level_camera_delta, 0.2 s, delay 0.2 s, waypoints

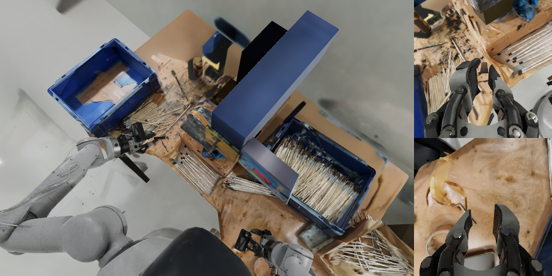R 175 1120 5, -37 88 31, 41 -14 90, 32. L -212 1054 378, 81 44 39, 34 19 -92, 11. Camera 1205, 0 94 34, 100 0 0

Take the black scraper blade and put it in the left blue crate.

R540504455487502496501 L472489528492480505489
